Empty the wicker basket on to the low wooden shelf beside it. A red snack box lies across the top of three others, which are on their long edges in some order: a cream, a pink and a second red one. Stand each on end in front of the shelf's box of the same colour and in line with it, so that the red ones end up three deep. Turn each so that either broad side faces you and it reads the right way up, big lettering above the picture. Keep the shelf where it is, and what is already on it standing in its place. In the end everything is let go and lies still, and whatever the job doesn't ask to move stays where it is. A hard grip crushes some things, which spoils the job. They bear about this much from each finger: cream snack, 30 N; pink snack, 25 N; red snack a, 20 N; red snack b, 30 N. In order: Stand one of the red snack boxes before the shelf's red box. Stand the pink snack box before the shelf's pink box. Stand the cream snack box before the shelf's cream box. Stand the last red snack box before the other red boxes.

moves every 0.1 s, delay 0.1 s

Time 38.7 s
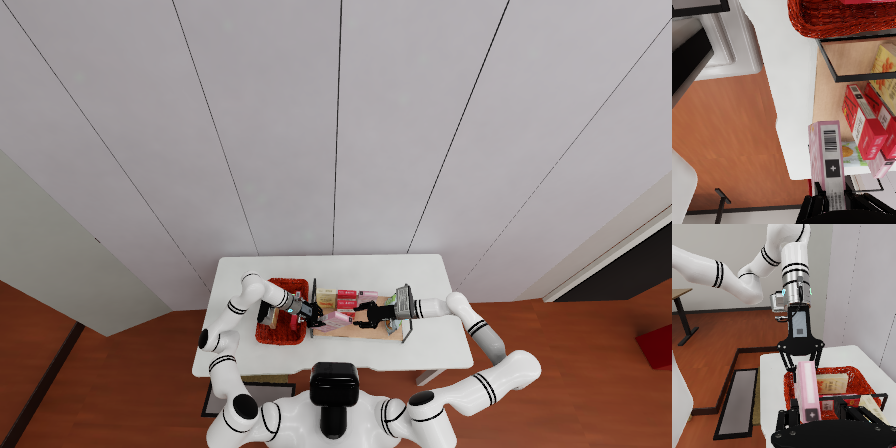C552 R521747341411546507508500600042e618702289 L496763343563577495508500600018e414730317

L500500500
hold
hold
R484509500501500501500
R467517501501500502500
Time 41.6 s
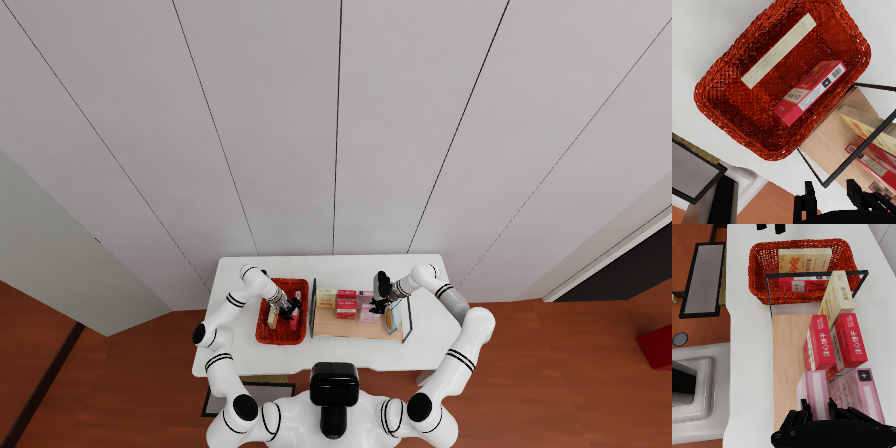C552 R541784364458591502506500600019e599697315 L465781357527596505573476564039e411724317

R498510504 L473523514511516510500
R500504501 L473523514511516510500
L475522513512516510500
L475521512512516510500
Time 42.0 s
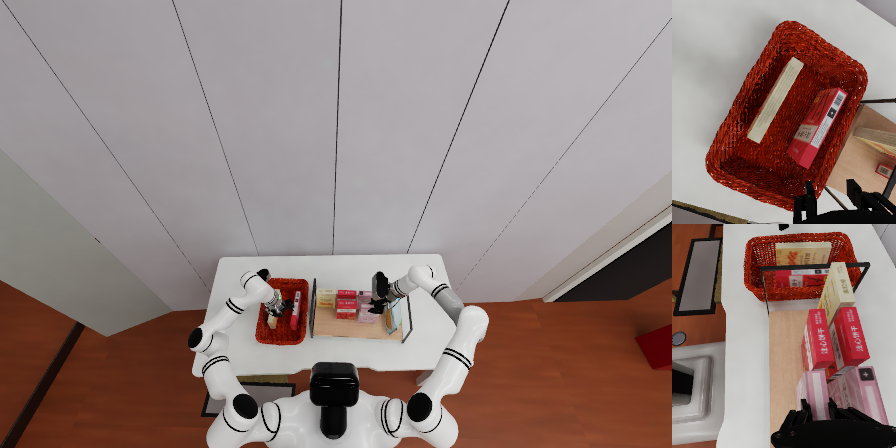C552 R541787365458591502506501600019e597699316 L456789362517597514588478543039e408726314

L476520511512516510500
L476520512511516510500e489514484
L475521512511516510500e489515482
L476523511511516510500
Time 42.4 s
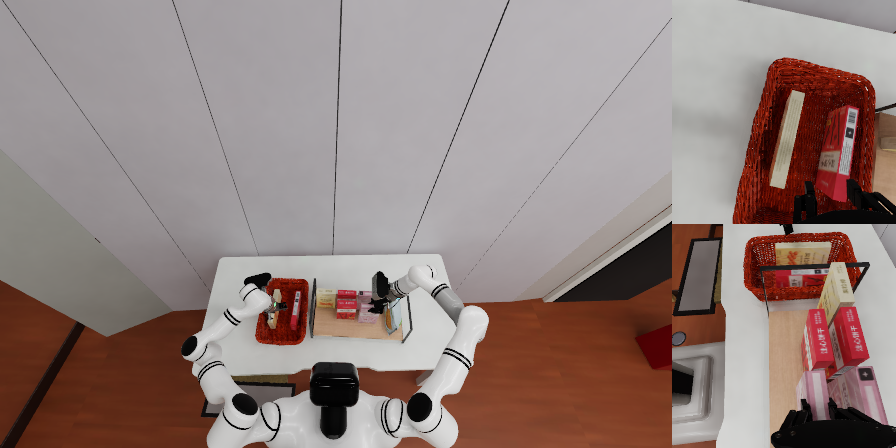C552 R541787365458591502506500600019e597699316 L447797368508596528598487516039e404730309

L478521509510514508500
L480517508509512507500
L484512506506508506500
L489509504504505504500
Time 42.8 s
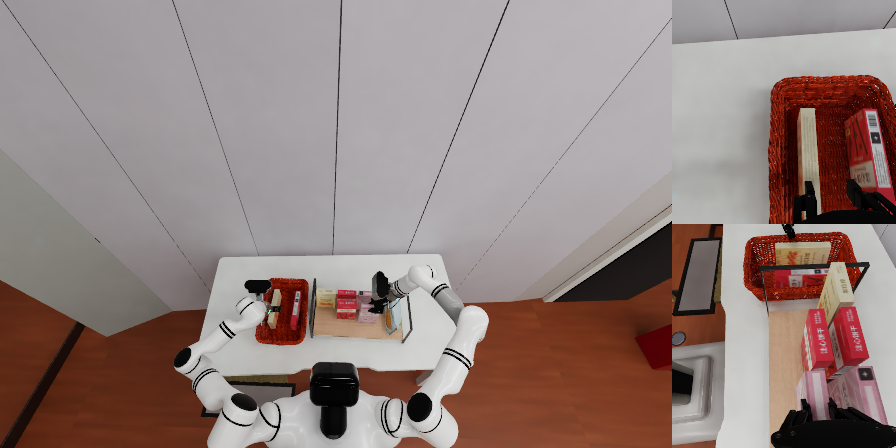C552 R541787365458591502506500600019e597699316 L439805372504591541600498494039e399735301

L494504503502503502500
L497502499
L498500500
hold
